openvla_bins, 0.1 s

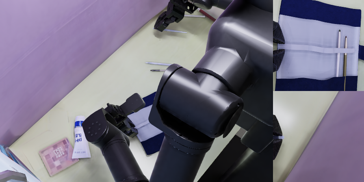R 86 -271 1441, -49 33 81, 18 -87 46, 7. L -11 142 1281, 37 22 90, 50 77 -40, 11. Camera 1220, 0 -46 -89

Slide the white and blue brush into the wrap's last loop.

129 129 129 128 128 128 0 128 128 128 128 128 128 0
